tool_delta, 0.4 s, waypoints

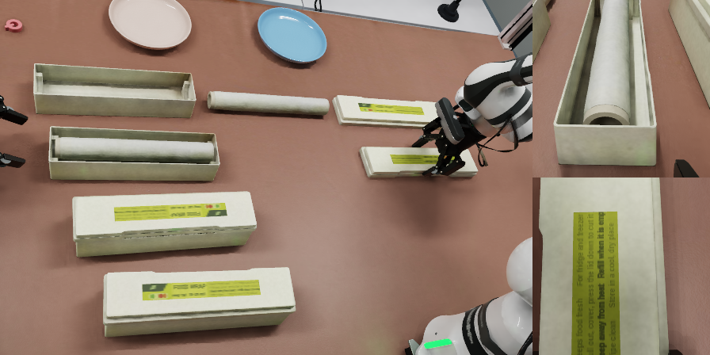R 708 877 716, -29 96 -5, -19 -1 98, 79. L -188 832 536, 85 51 16, 19 0 -98, 89. Camera 892, 27 80 53, 95 -32 0

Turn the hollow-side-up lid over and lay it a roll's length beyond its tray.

R501499500501500499460 L500500500501501501500
